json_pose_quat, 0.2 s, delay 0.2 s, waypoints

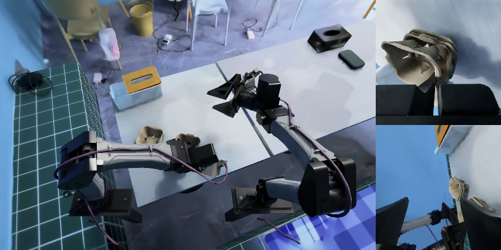R 312 -116 238, 55 78 -29, -4 -32 -95, 86. L 150 -6 91, 42 -18 -89, -86 22 -45, 1. Camera -142 -7 858, 49 -2 -87, -1 -100 1
{"right": {"position": [0.312, -0.116, 0.238], "rotation": [0.552, -0.782, 0.181, -0.225], "gripper": 0.086}, "left": {"position": [0.150, -0.006, 0.091], "rotation": [0.114, -0.590, 0.772, -0.206], "gripper": 0.001}}

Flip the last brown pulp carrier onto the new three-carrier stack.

{"right": {"rotation": [0.549, -0.783, 0.181, -0.229], "gripper": 0.087}, "left": {"position": [0.148, 0.003, 0.073], "rotation": [0.120, -0.578, 0.785, -0.188], "gripper": 0.000}}
